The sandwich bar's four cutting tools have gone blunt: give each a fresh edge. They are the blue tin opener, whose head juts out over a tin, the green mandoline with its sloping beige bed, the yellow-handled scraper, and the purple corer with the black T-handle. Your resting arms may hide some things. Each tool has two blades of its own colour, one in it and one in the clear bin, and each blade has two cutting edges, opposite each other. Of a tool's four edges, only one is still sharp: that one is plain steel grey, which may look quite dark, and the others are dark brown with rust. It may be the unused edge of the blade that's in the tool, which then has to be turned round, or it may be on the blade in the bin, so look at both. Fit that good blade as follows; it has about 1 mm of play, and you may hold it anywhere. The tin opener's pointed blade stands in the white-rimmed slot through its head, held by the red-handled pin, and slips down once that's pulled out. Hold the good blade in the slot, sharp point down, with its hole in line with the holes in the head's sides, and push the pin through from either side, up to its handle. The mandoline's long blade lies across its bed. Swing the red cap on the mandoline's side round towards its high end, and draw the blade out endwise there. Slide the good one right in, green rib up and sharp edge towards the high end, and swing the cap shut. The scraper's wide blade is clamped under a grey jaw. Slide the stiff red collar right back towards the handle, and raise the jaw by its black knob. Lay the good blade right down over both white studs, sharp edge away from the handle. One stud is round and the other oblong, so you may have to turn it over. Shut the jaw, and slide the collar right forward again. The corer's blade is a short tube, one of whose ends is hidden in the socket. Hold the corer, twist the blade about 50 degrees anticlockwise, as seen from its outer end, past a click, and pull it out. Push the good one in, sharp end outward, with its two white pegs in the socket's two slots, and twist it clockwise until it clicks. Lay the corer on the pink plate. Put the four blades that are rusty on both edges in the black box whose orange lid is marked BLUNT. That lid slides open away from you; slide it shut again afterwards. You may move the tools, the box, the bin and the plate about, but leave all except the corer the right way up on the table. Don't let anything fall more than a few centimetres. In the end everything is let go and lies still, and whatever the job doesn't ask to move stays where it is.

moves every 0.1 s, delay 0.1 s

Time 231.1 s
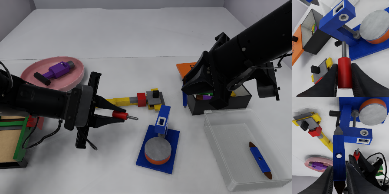C542 R521563325442577527474514405016 L489586328587545521480571432015

R481489486493499508490
R483492488493499507490
R485494489494499507490
R487496489494498506490
R489498490495498505490
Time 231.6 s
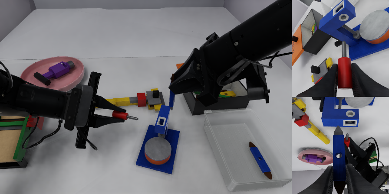C542 R515559322436573523472505404016 L489586328587545521480571432015

R491502491495498503490
R492506492496498503490
R493508492496498502490
R495507493497498502490
R497506492497498501490
